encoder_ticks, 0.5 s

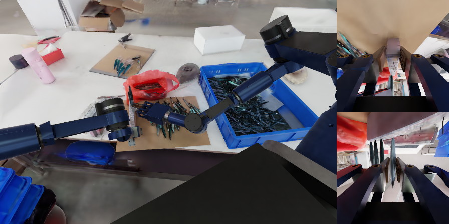R joints -38 52 -101 -49 50 -55, 562 -128 129, 82 55 -17, -56 83 -1, 11. L joints 3 101 -57 128 -61 -81, 476 -79 53, 56 -17 -81, 28 96 0, 24. Torso joints 60. Base. Head -27 48. Camera 16 -29 683, 59 -31 -74, -46 -89 0
1616,2641,894,1492,2616,1421,11,2083,3198,1395,3504,1353,1121,24,60,0,0,2048,1741,2594

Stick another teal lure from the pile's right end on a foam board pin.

1606,2652,911,1478,2614,1433,0,2084,3198,1396,3504,1353,1121,19,60,0,0,2048,1742,2593
